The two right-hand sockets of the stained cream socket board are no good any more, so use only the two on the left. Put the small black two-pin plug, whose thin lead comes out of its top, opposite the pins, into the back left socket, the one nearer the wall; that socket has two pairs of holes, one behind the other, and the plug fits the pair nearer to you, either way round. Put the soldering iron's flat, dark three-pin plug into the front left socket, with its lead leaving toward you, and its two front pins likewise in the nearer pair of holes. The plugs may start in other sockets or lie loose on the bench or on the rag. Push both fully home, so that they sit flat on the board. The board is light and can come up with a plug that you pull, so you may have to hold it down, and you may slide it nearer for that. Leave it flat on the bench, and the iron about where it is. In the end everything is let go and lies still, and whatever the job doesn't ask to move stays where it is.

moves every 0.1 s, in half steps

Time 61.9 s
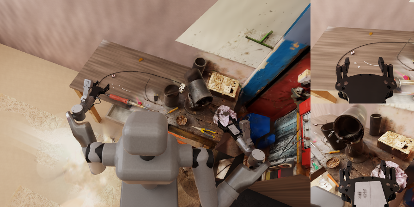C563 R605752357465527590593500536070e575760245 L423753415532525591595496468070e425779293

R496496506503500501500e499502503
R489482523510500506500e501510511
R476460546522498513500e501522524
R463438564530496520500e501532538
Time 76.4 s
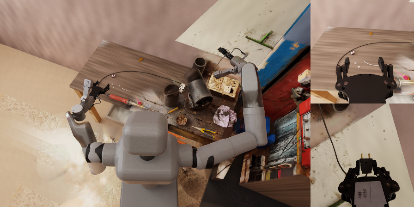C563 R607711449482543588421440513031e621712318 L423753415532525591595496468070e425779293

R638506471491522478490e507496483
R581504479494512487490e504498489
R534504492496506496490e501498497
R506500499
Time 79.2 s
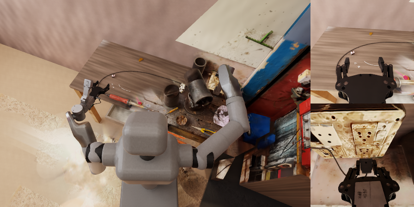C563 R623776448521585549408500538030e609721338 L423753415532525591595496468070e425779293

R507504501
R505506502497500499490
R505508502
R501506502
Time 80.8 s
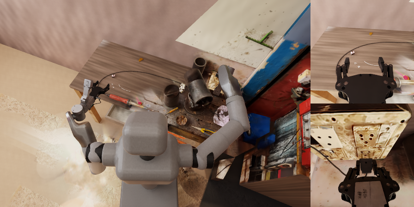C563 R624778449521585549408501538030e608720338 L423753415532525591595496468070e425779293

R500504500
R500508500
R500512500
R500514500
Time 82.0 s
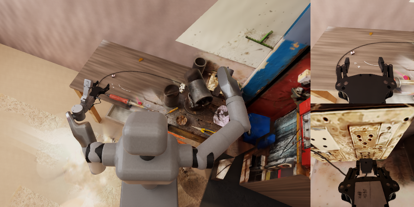C563 R624780450521583551408500539030e609720338 L423753415532525591595496468070e425779293

R498524487
R497526486
R496530488
R498532487
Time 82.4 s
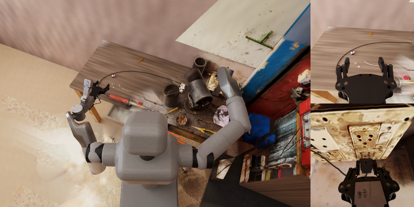C563 R624780450521583552408499539030e609720337 L423753415532525591595496468070e425779293

R498534487
R497534486494498501490
R495516494
R496516493
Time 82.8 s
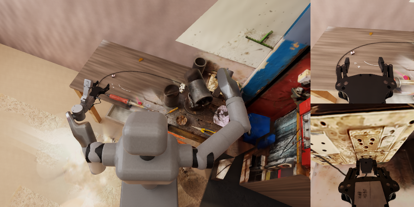C563 R624783449521584551408500539030e609720337 L423753415532525591595496468070e425779293

R496516493
R496516493
R496516493
R496516493
R496516493
R496516493
R496516493
R496516493
R496516493
R496516493
R498508496
R502500499
R502492499
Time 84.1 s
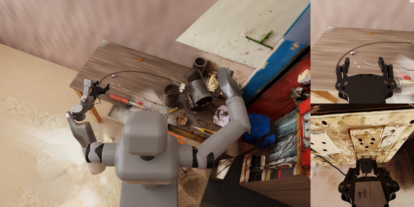C563 R624783449520584550408500538030e609720338 L423753415532525591595496468070e425779293

R500486500
R500478500
R498472501
R497480499
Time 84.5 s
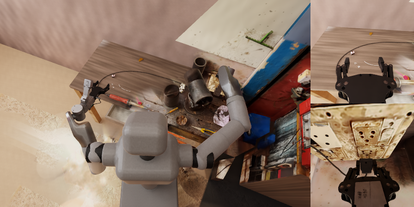C563 R624779448521585549408501538030e609719338 L423753415532525591595496468070e425779293

R494488496500498500490
R495496494
R495496494
R495496494500498500490
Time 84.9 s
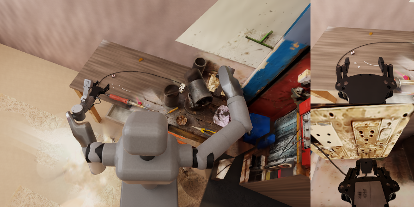C563 R624778447521585549407501537030e610718337 L423753415532525591595496468070e425779293

R496498496
R497500495500496500490
R496502493e506488495
R496504491498498501490e506486495
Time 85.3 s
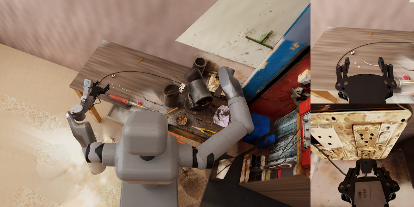C563 R623778446520585549406501535030e611717335 L423753415532525591595496468070e425779293

R496500493
R496500497
hold
hold
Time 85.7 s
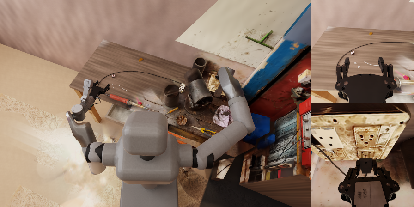C563 R622778445519585548406502535030e611716335 L423753415532525591595496468070e425779293

hold
hold
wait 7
R499500498500498500490
R498500496503496501490
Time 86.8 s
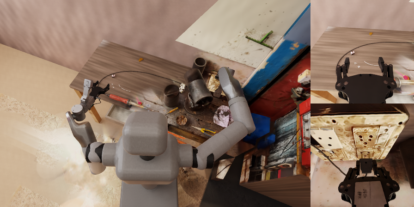C563 R622778445518585549406501534030e612716335 L423753415532525591595496468070e425779293

R499502498
R502506499
R500508500
R500508500
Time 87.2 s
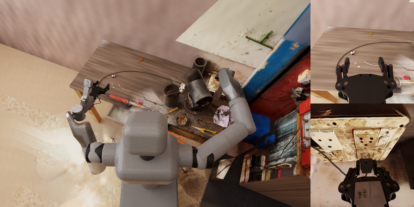C563 R622779445518585550406500533030e612717334 L423753415532525591595496468070e425779293

R500508500
R500508500
R500506500
R500504500
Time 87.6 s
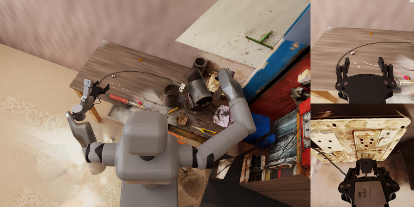C563 R622780445518585550406500533030e612717334 L423753415532525591595496468070e425779293

R500504500
R499504498
R499504498
R499504498
R499504498
R499504498
R500504500
R500504500
R499504498
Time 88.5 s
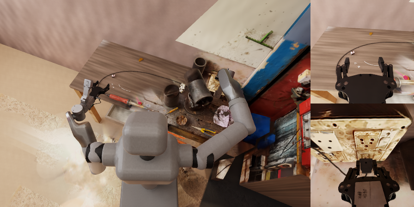C563 R622780445518585550406500533030e612717334 L423753415532525591595496468070e425779293

R499504498
hold
R499508498497502499490
R499512498
R499512498
R500514496
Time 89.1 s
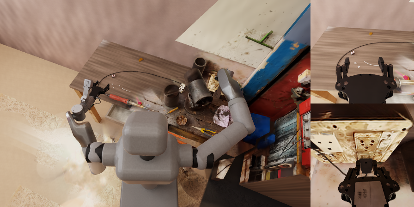C563 R622781445519585550406501534030e612717334 L423753415532525591595496468070e425779293

R498512496
R500512496
R499516494
R498518492
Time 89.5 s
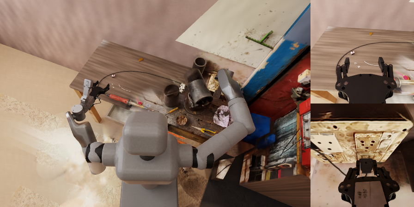C563 R622781446519584550406501534030e612717334 L423753415532525591595496468070e425779293

R497518490
R497516490
R497520490
R496520488
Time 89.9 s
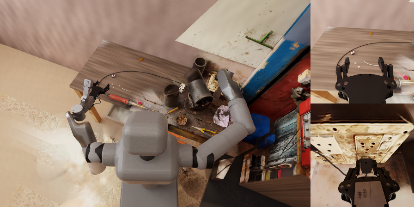C563 R622782445519584551406501535030e612718334 L423753415532525591595496468070e425779293

R497522490
R497526490
R497526490
R498518492
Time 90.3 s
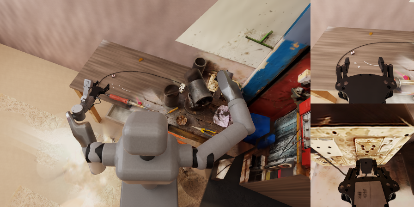C563 R622783445519584551406501535030e612718334 L423753415532525591595496468070e425779293

R498516492
R498516492
R498518492
R498518492
R498516492
R497516490
R497518490
R498518492
R498516492
R497516490
R497518490
R498518492
R500508496
R502500499
R501500497496500500514
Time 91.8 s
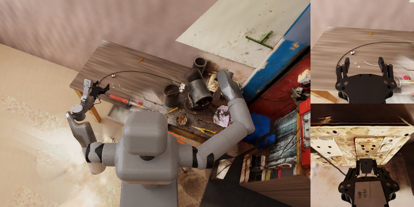C563 R622783445519585550406501534030e612718334 L423753415532525591595496468070e425779293

R501500497497502499509
R498492492500502500518
R496476491503500501511
R495470487504498500508
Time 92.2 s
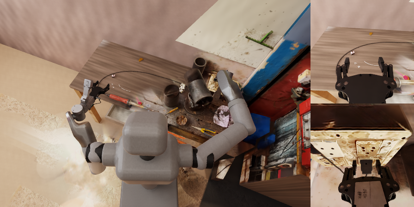C563 R622782443520585549406502535048e613718333 L423753415532525591595496468070e425779293

R496466488507498501500
R496466488508496503500
R498472492505498502500
R496474488507498501500
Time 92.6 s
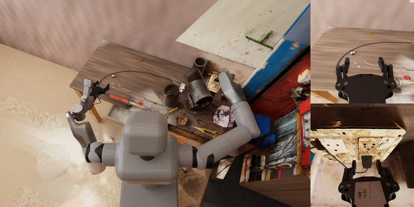C563 R621778440518584552405500533049e616717328 L423753415532525591595496468070e425779293

R492474484508498503500
R495476478508498503500
R498484487
R499490498
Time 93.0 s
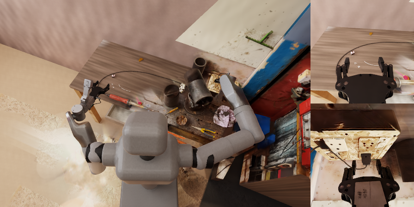C563 R620776437517582555405498531049e619716323 L423753415532525591595496468070e425779293

R499492503
R500492504
R500492504
R500492504
R501494502
R501496502
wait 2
R506496495500504500500e504498494
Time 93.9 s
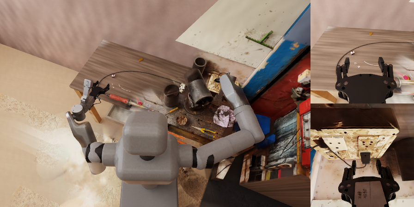C563 R620775437517582555405498532049e619715321 L423753415532525591595496468070e425779293

R520492477504514503500e512492474
R536492446507528505500e522486446
R549502410504540509500e528482421
R549514375498550514500e527482406
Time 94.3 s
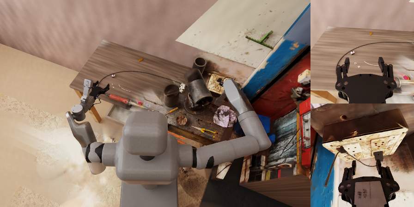C563 R627774424525581553416490554049e623713311 L423753415532525591595496468070e425779293

R539528346491556518500e522482397
R522540330486556521500e516484398
R504544330481552521500e507486407
R492540354480542519500e503490425
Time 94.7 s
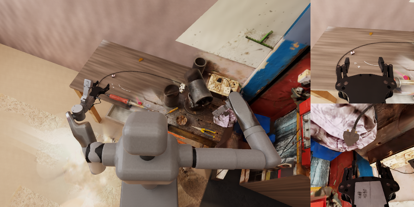C563 R631781392529590534446487583049e626710293 L423753415532525591595496468070e425779293

R486528406486524512500e499494453
R493512459493508504500e499498480
R496502491
hold
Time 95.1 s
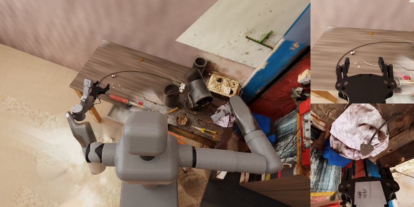C563 R630783384528592528452489587049e626709288 L423753415532525591595496468070e425779293

hold
R499502498
R499502498
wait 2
R493508499500510509500
R488514499499518516500
R496510502498512510500
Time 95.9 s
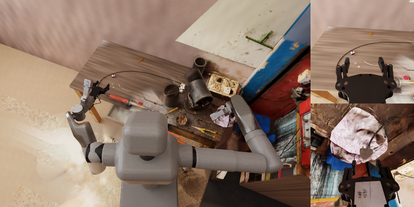C563 R628785383524594525458486590049e626710289 L423753415532525591595496468070e425779293

R496508502498510510500
R492512502499514512500
R495512503499514512500
R496508502499508507500
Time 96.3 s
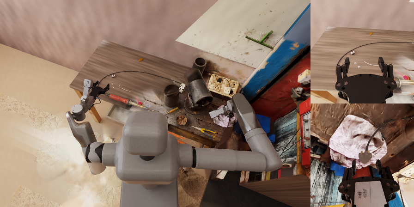C563 R627787383518596522468484593049e626710291 L423753415532525591595496468070e425779293

R501508502500506504500
R498510501500506504500
R497512499498506505500
R497510499498506505500
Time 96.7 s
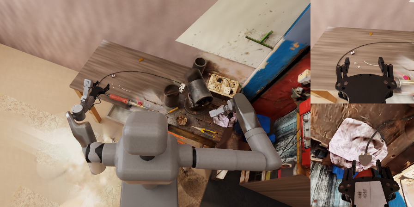C563 R626788383516596521472484595049e626710292 L423753415532525591595496468070e425779293

R501510502
R503510501
R503512501
R503510501
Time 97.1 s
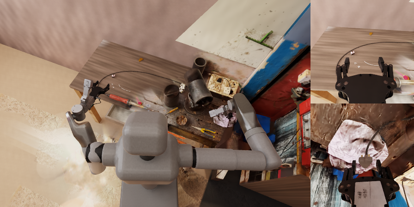C563 R626790383515597521473484595049e626710292 L423753415532525591595496468070e425779293

R503510501
R503510501
R503508501
R503508501
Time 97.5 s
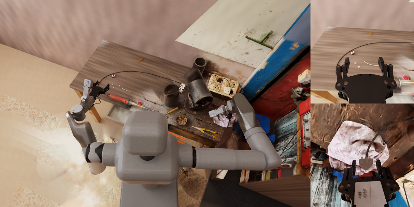C563 R626792384515597521473484595049e626710293 L423753415532525591595496468070e425779293

R503508501
R503510501
R503508501
R503504501502500499493
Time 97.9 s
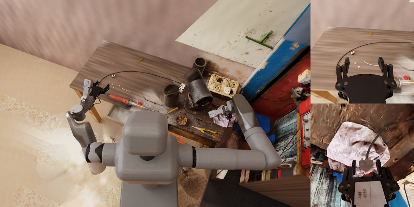C563 R626793384515597521473484595049e626710293 L423753415532525591595496468070e425779293

R503502501502500499493
R504502498499500498495
hold
hold
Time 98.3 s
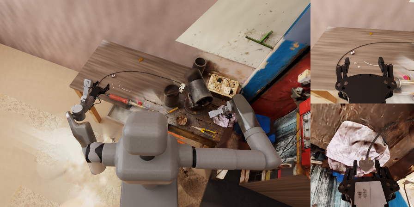C563 R627793384515597521473483595043e626710293 L423753415532525591595496468070e425779293

hold
hold
R500500500500500500460
R500500500500500500460
R500500500500500500466
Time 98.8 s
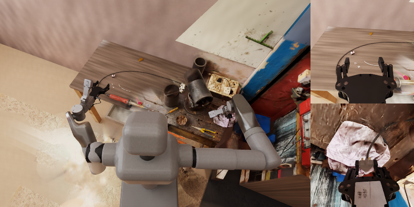C563 R627793384515597521473484595035e626710293 L423753415532525591595496468070e425779293

R500500500500500500466
R500500500500500500466
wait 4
R500500500500500500514
R500500500500500500507
R500500500500500500505
hold
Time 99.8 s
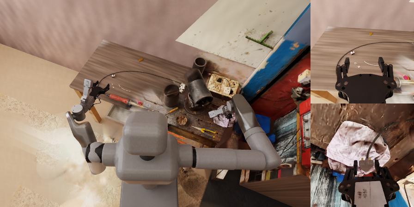C563 R627793384515597521473484595041e626710293 L423753415532525591595496468070e425779293

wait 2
R503502501
R505504502
R506504504
R504504503
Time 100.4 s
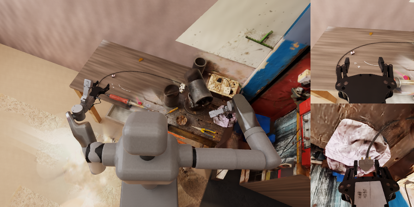C563 R628793384515596521473483595041e626710293 L423753415532525591595496468070e425779293

hold
hold
R500502500500500500460
R500502500500500500460
